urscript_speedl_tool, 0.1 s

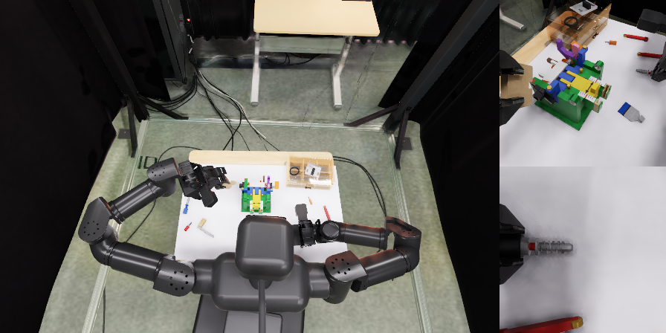R 238 1319 306, -2 99 13, 100 0 9, 23. L -96 1082 481, 57 81 18, -71 59 -38, 23. Camera 1337, 1 89 46, 100 -1 0

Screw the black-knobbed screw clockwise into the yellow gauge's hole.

speedl(in_tool([0.012, 0.000, -0.050, 0.00, 0.00, 0.00]), a=5) # right
rq_move(255) # right
speedl(in_tool([0.000, 0.000, 0.000, 0.00, 0.00, 0.00]), a=5) # left
rq_move(255) # left
